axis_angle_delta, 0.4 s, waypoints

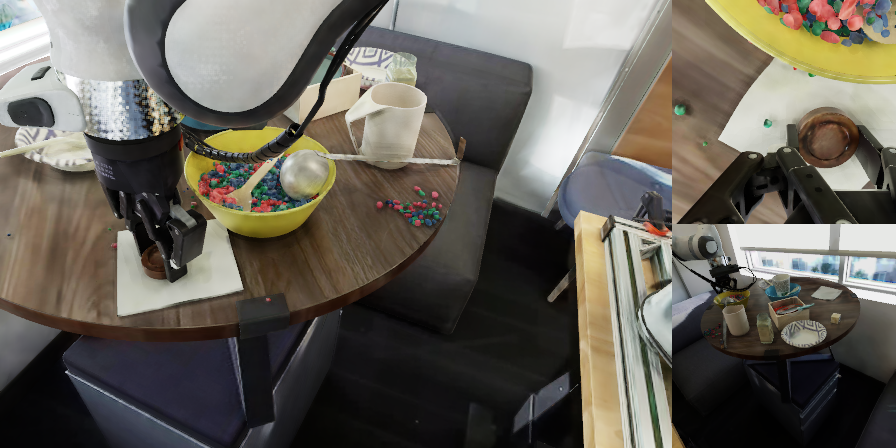R 624 271 14, -1 0 -100, -95 30 1, 44. Camera 362 524 382, 21 -71 -67, -92 -37 10

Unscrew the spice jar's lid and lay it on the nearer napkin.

position: 0.1 0.0 0.1; rotation: -0.29 -0.23 -0.93 0.7; gripper: 0.4
